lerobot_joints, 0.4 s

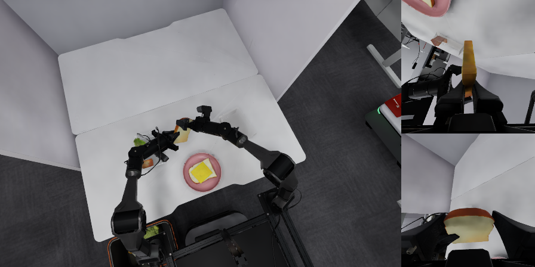R joints 25 113 -81 78 18 -30, 486 -19 206, 61 62 -48, 6 -65 -76, 99. L joints -10 115 -81 -79 48 -94, 450 44 202, 33 -82 -46, 80 50 -32, 11. Camera 142 34 1103, 28 -11 -95, -35 -94 0
{"right_j1.pos": 25.1, "right_j2.pos": 113.4, "right_j3.pos": -81.0, "right_j4.pos": 78.3, "right_j5.pos": 18.1, "right_j6.pos": -29.9, "right_grip.pos": 99, "left_j1.pos": -9.6, "left_j2.pos": 115.2, "left_j3.pos": -80.9, "left_j4.pos": -78.6, "left_j5.pos": 48.4, "left_j6.pos": -94.3, "left_grip.pos": 11}

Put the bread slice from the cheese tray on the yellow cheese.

{"right_j1.pos": 22.6, "right_j2.pos": 101.3, "right_j3.pos": -68.7, "right_j4.pos": 68.9, "right_j5.pos": 19.0, "right_j6.pos": -26.2, "right_grip.pos": 100, "left_j1.pos": -9.6, "left_j2.pos": 115.6, "left_j3.pos": -81.2, "left_j4.pos": -78.1, "left_j5.pos": 48.3, "left_j6.pos": -93.7, "left_grip.pos": 4}
